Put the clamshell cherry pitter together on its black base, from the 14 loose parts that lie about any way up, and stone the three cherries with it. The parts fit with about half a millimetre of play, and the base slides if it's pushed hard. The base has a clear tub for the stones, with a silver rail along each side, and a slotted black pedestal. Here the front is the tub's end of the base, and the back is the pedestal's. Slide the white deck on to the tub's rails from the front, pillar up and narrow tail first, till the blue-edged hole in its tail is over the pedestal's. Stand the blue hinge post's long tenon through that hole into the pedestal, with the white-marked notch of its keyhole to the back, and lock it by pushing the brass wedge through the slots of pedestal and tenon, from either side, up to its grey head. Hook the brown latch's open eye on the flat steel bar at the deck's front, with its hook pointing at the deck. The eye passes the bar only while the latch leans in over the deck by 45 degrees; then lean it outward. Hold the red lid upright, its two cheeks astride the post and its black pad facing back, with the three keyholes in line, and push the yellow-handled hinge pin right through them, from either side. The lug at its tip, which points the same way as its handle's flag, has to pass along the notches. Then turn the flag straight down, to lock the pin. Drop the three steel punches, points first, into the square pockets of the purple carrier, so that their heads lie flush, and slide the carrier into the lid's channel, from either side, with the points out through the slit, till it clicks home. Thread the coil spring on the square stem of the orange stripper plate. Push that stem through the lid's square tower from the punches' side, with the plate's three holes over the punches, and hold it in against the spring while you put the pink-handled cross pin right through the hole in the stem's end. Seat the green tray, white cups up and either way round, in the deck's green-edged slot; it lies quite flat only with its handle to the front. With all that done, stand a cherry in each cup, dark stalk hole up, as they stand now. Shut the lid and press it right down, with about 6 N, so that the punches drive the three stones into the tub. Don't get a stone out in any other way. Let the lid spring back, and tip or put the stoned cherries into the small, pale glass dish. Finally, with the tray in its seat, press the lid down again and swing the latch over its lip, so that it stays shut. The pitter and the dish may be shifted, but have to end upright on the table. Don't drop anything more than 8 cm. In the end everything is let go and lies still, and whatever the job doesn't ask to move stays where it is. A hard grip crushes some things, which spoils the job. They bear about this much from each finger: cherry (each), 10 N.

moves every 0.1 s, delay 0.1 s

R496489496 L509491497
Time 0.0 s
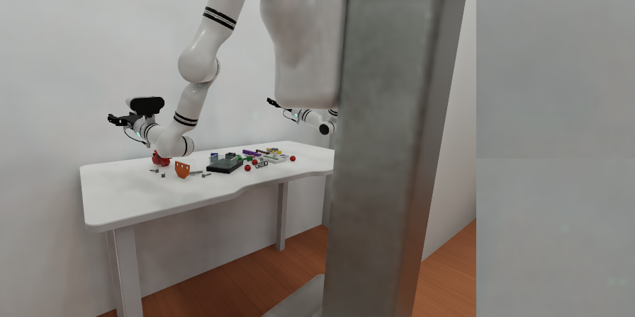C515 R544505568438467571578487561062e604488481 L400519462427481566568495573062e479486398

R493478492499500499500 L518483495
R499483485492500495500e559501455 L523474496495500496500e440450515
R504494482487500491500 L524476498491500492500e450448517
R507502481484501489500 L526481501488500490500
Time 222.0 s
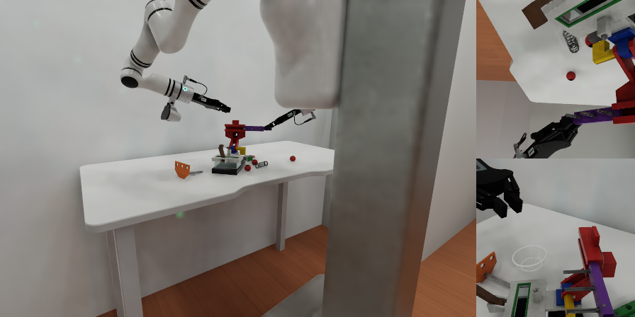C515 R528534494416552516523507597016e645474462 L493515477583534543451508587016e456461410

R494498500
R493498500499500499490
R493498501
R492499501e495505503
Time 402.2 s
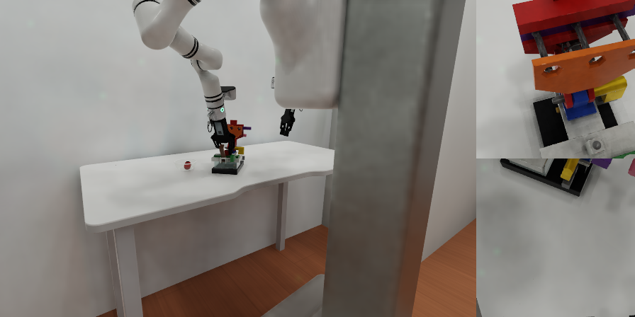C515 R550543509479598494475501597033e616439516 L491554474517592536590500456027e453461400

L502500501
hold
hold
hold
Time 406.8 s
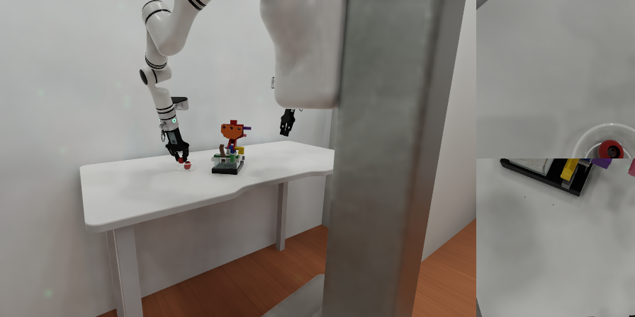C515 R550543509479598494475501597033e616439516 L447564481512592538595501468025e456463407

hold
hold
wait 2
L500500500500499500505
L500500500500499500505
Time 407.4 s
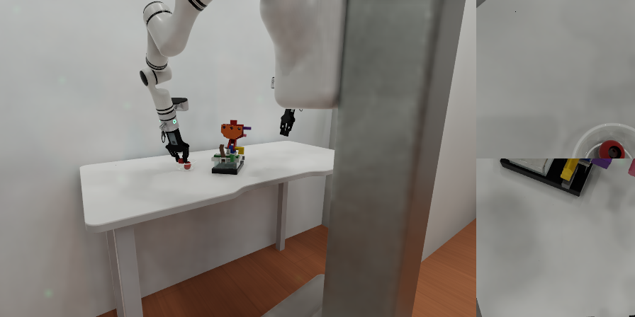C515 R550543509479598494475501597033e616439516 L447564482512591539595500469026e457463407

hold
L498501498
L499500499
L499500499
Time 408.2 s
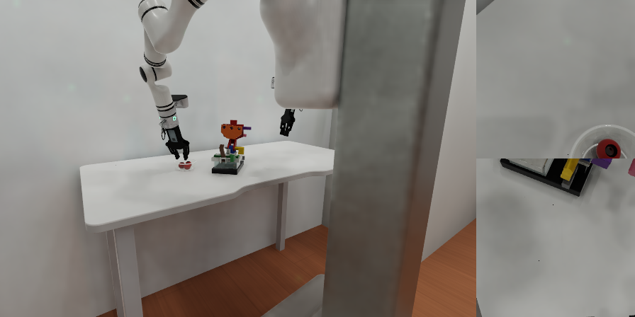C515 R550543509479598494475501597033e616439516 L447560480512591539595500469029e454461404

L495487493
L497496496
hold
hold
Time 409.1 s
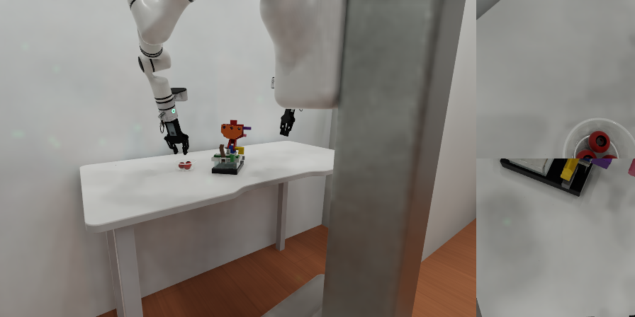C515 R550543509479598494475501597033e616439516 L450554479512592537596499471037e450456401

L532467511496499502500
L537462514496500503500
L537463512496500503500
L537462513496501503500
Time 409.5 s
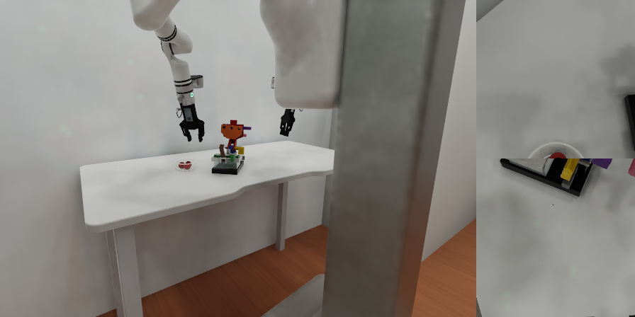C515 R550543509479598494475501597033e616439516 L463542482509595531597498475038e449448406

L537463512495500502500
L539462513496499502500
L542462513496499502500
L543464513496500502500
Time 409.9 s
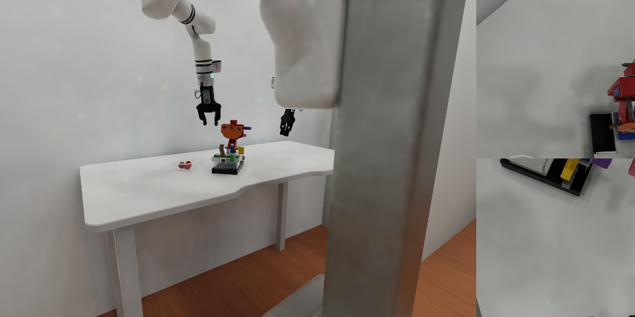C515 R550543509479598494475501597033e616439516 L477527486506597524598499479038e452439417

L542464513496500502500
L534471510497500501500
L528477508498500501500
L515488504
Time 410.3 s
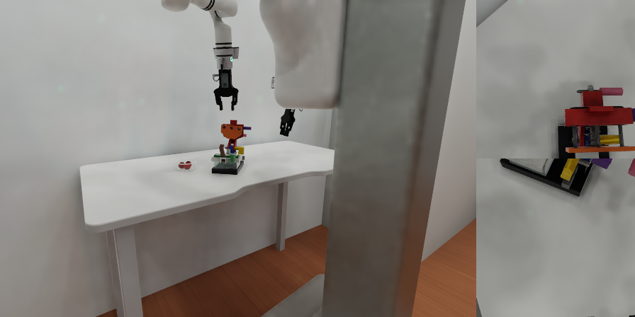C515 R550543509479598494475501597033e616439516 L491514490503598519598500481038e460431429

L508495503
hold
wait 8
L502505511
L504510521
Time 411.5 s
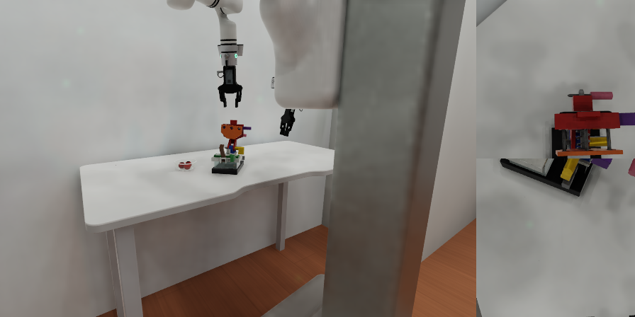C515 R550543509479598494475501597033e616439516 L494513491503598518598501481038e463430433

L507515526
L507516525
L506511517
L504513509
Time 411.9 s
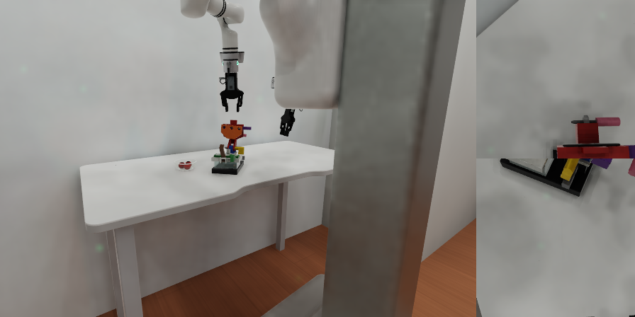C515 R550543509479598494475501597033e616439516 L496518501503598518598500481038e470433438

L502516507
L501513504
L501511502
L500511501
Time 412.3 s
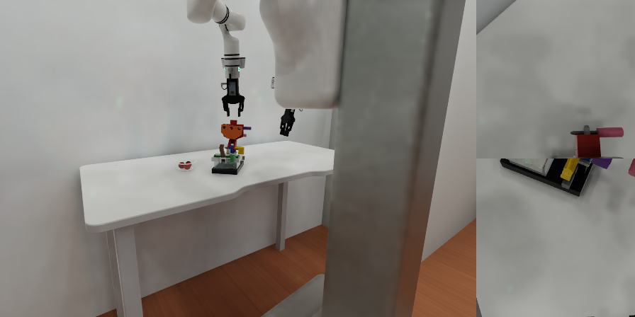C515 R550543509479598494475501597033e616439516 L497523504503598518598500481038e474436440

L499511501
L499509501
L499508501
L499508501
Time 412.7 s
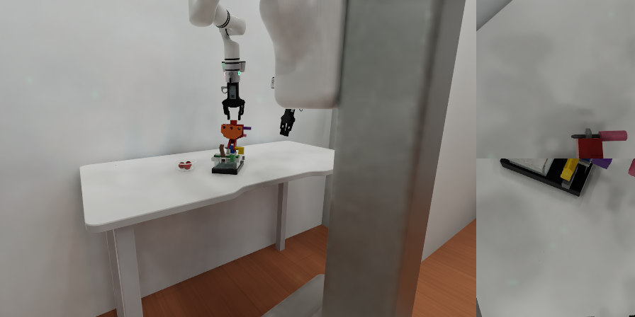C515 R550543509479598494475501597033e616439516 L497526504503598518598500481038e475438441

L499507500
L499506500
L499505500
L499503500500500500494
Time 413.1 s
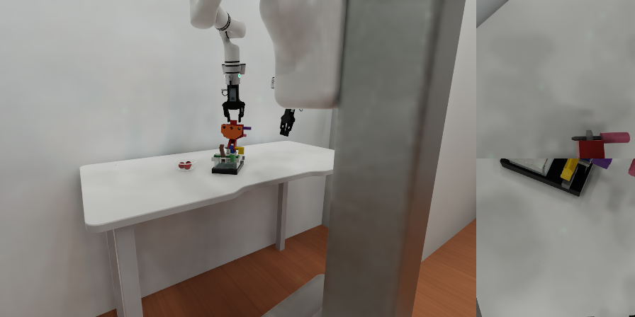C515 R550543509479598494475501597033e616439516 L497528505503598518598500481038e475439441

L498503500500500500494
L498502500500500500479
L499501499500500500482
L499501500500500500488
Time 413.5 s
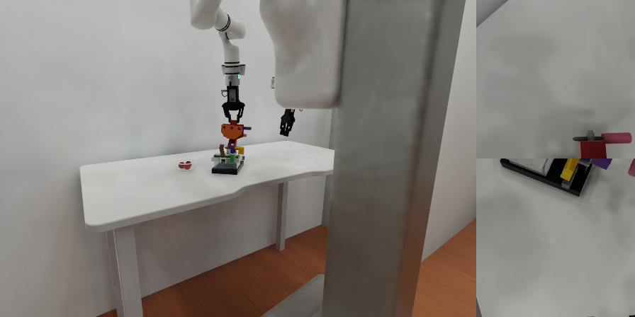C515 R550543509479598494475501597033e616439516 L497529505503598518598500481028e475439440

L499501500500500500488
L499501500500500500488
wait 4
L499499496503500499490
L498497492507500498490
L496496488512501497490
L496494485516501497490
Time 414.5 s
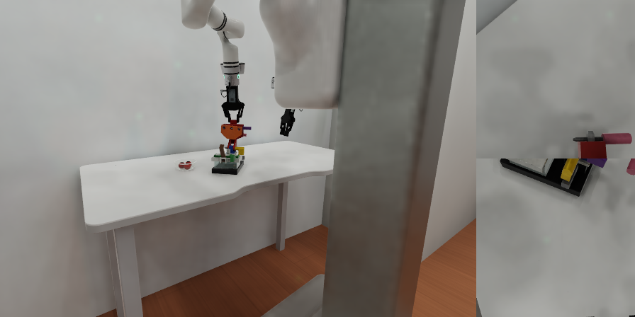C515 R550543509479598494475501597033e616439516 L497528503505597525598500481028e468440435

L495495483518500496490
L494496482518500496490
L494497481518500496490
L494498481518500496490
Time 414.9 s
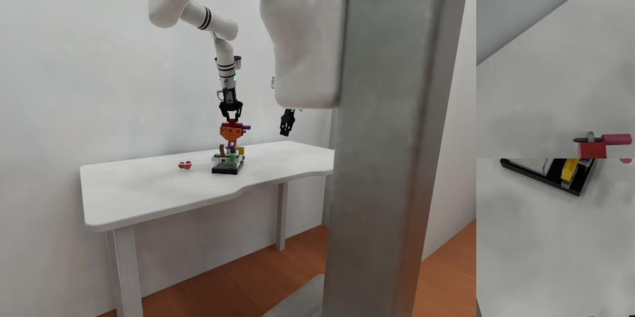C515 R550543509479598494475501597033e616439516 L495526495510585552598500481028e453447413

L494500481518500496490
L495501480517500496490
L495503480517499496490
L495504481518499496490
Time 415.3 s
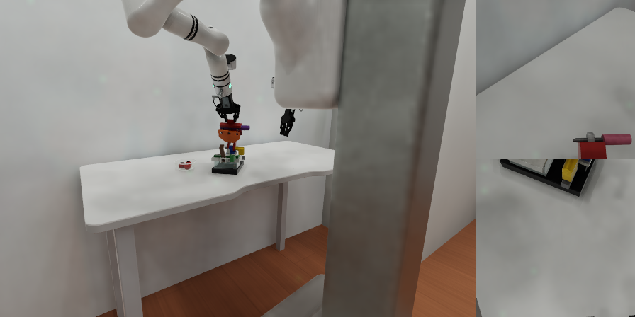C515 R550543509479598494475501597033e616439516 L494526488514567572598501480028e452459387

L496507481517499496490
L495508481517499495490
L495508482517499495490
L496509483516499496490
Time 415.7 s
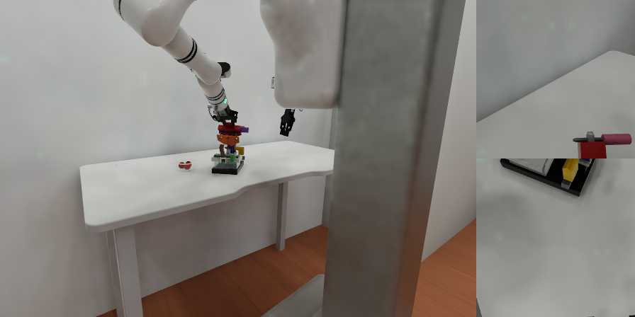C515 R550543509479598494475501597033e616439516 L492528482517548586598501480028e461469364

L498507489510499497490
L498506492508499497490
L498505493509499498490
L498505494508499498490
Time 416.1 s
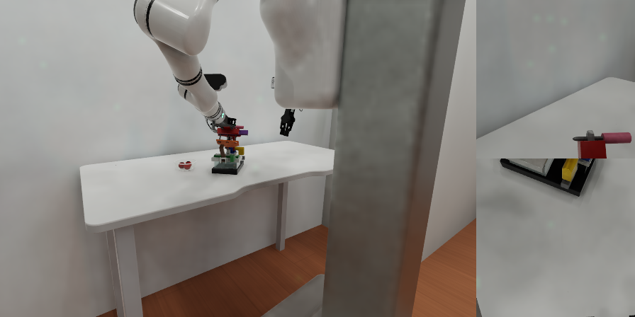C515 R550543509479598494475501597033e616439516 L492530477519533593598501480028e474475355

L499504495506499498490
L499503497504500499490
L499503497505500499490
L498504496506500499490
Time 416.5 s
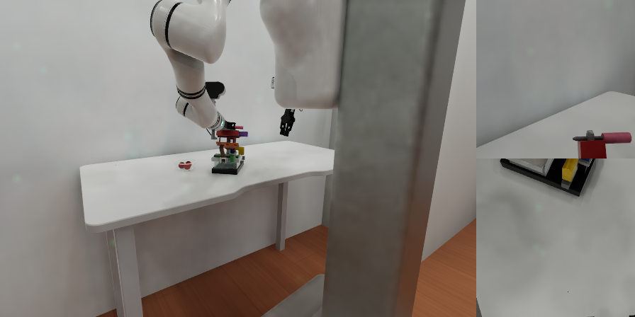C515 R550543509479598494475501597033e616439516 L491532475519523595598500480028e481479355

L498504497506499498490
L499502499503499499490e509506504
hold
hold
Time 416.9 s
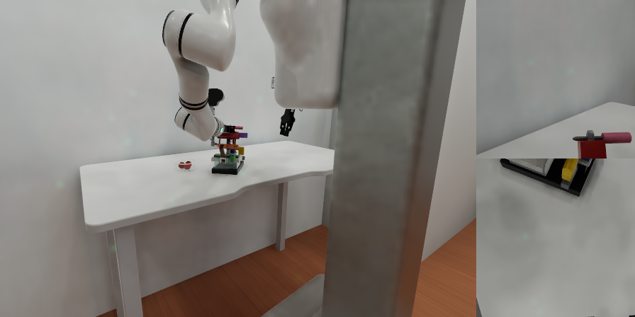C515 R550543509479598494475501597033e616439516 L491533474519518597598500481028e483481356

hold
hold
L499500500500500500514
L499500500500500500511
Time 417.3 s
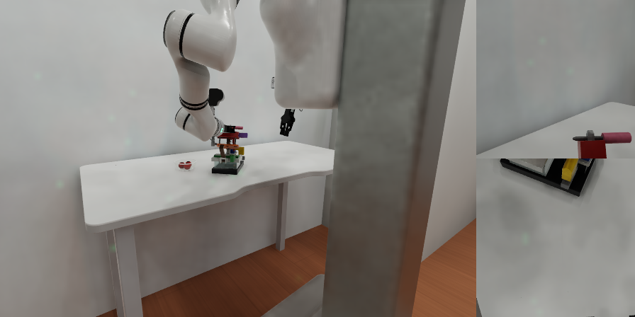C515 R550543509479598494475501597033e616439516 L491533474518518597598500481029e484481356

L499500500500500500508
hold
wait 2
L499499493
L498498488
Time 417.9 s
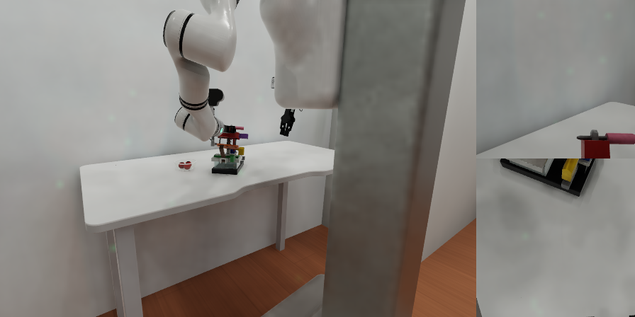C515 R550543509479598494475501597033e616439516 L491533473519518597598500481038e484481355

L497499489
L498498491
L499497491
L499498491
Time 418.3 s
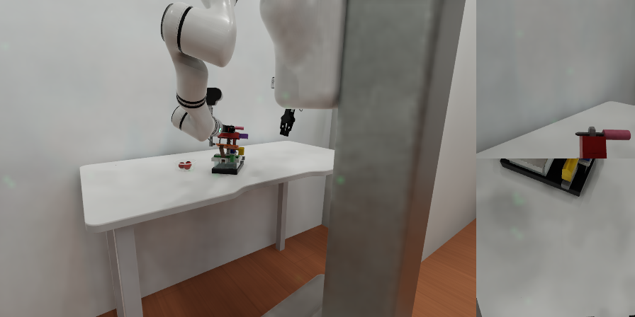C515 R550543509479598494475501597033e616439516 L490532469519518597598500481038e484479353

L499498492
L498498492
L498498492
L499499494
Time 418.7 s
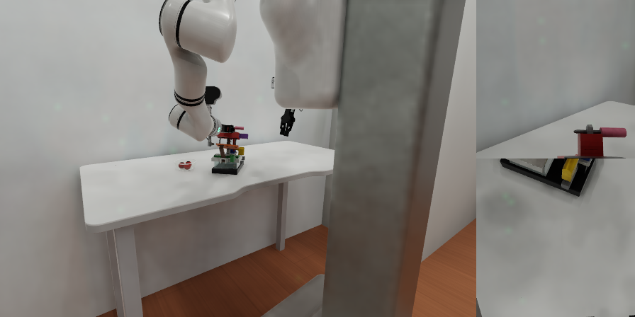C515 R550543509479598494475501597033e616439516 L489532466519518597598500481038e484478351

L500499497
hold
hold
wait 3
R496488498500500500466 L497499489500500500462
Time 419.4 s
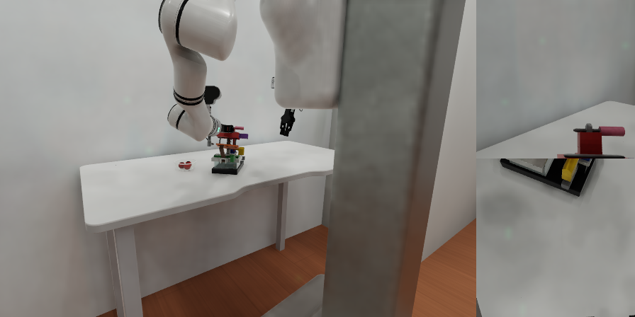C515 R550543509479598494475501597033e616438516 L489532466518518597598500481038e484477350

R492477496500499501466 L495497478500500500462
R483475494502493503480 L491502469495502498476
R482480492504489504500 L490505465490504496500
R485486493503491504500 L492504475492503498500
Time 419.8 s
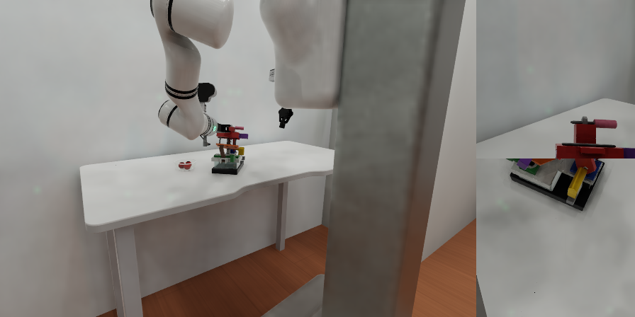C515 R544534506477597494467498595000e614435517 L487531455522523595598494479000e481472346

R482488492503490504500 L492511476491503498500
R474486489505486505500 L492517472488505495500
R479488490503489504500 L491513480491504498500
R479490489503490504500 L493514490491503498500
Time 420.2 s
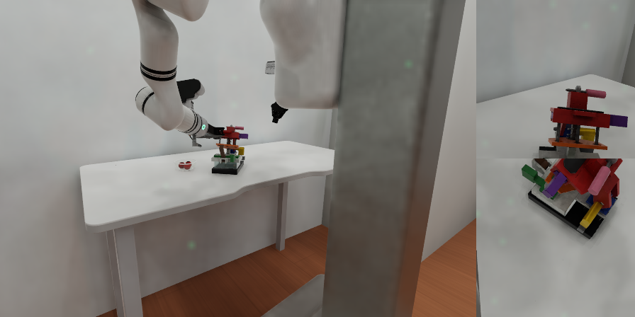C515 R537530503472596495455492589000e610434518 L484535446527533591596487476000e474465344

R473490487504489504500 L498521492488504495500
R474491486504490504500 L496518494490504498500
R474492486504490504500 L499518502491503499500
R470492485505488505500 L503521509490503497500
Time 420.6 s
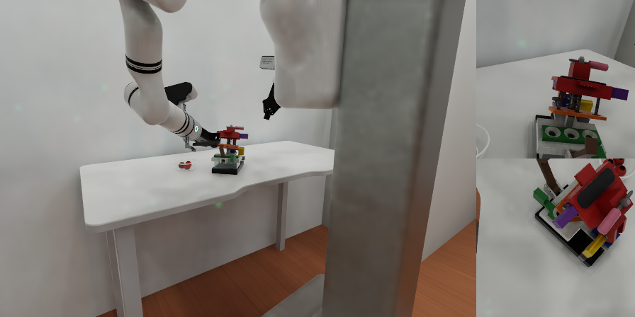C515 R528526498468595496444485581000e604434519 L483543443533544584594478474000e468462347

R472493485504489504500 L504517511492503498500
R473496485504489504500 L503514513496502500500
R470497485506488504500 L506514515
R473497485505489504500 L507511515
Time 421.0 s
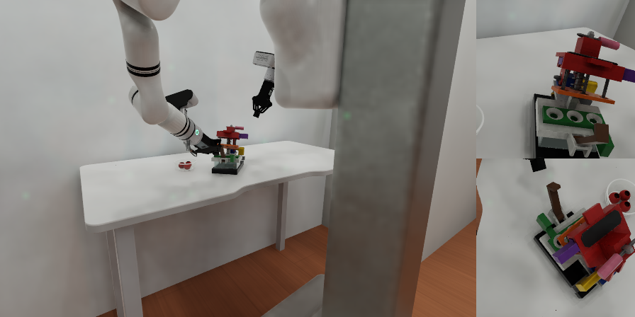C515 R515523492462592497432475568000e593435518 L485550448537550578593473474000e463463354

R472498485505488504500 L506506508
R469500485506488505500 L503502502
R474499486504490504500
R475502486506489504500
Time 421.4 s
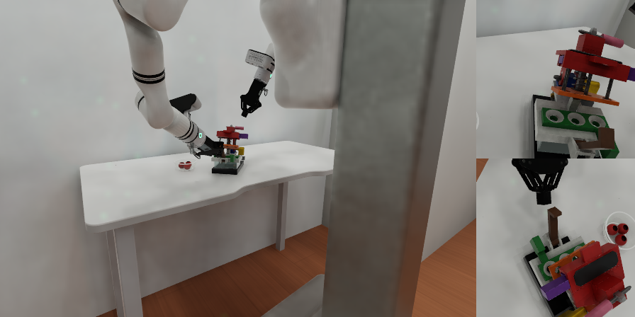C515 R505523487457590497424466556000e585437517 L486551450537550578593473474000e463466356

R473504486507488505500
R480503487504490504500
R484505491505492503500
R485507493506491503500
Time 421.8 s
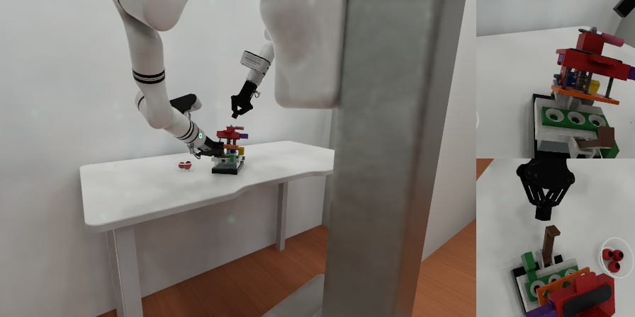C515 R495524482452588498419457540000e578439514 L486551450537550578593473474000e463466356

R485506490505490503500
R491504496503495502500
R495505497
R496508498
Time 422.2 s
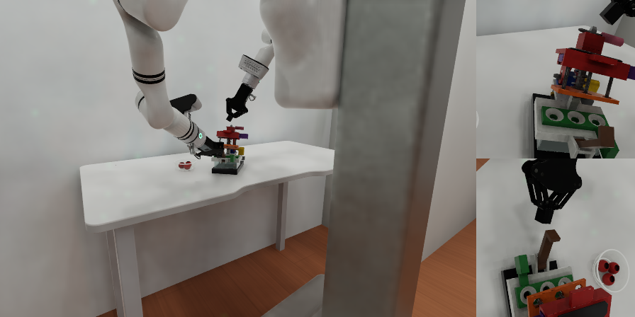C515 R491526480450587498417453531000e574441513 L486551450537550578593473474000e463466356

R496509497
R497508497
R497507498
R497507498
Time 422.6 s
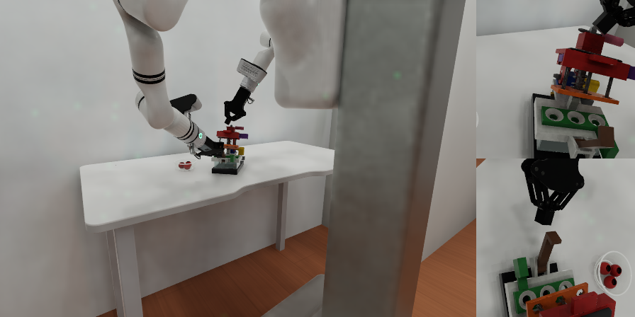C515 R489529479450587498417453531000e573444512 L486551450537550578593473474000e463466356

R497507498
R499505499
R500502500
hold
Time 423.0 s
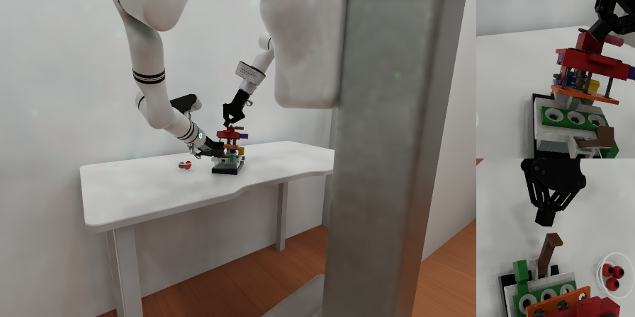C515 R489531478450587498417453531000e572445511 L486551450537550578593473474000e463466356

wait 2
R500506498
R499511495
R499511493
R499509492
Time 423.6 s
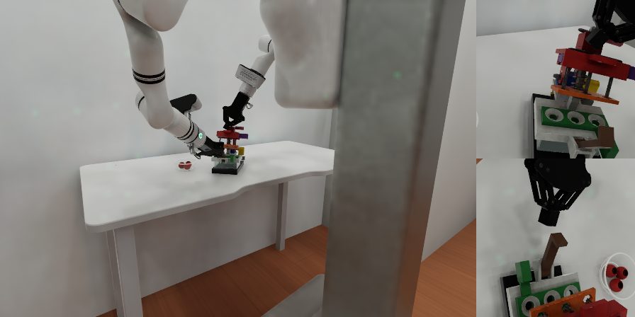C515 R488534478450587498417453531000e571447510 L486551450537550578593473474000e463466356

R499508493
R500509493
R500508493
R500508493
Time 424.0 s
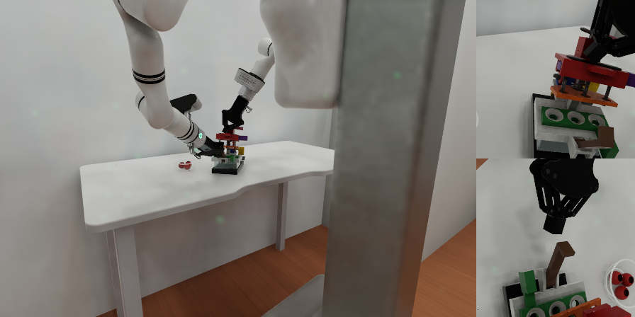C515 R488537474450586498417453531000e570450508 L486551450537550578593473474000e463466356

R500509494
R500510494
R501506496
R501505497
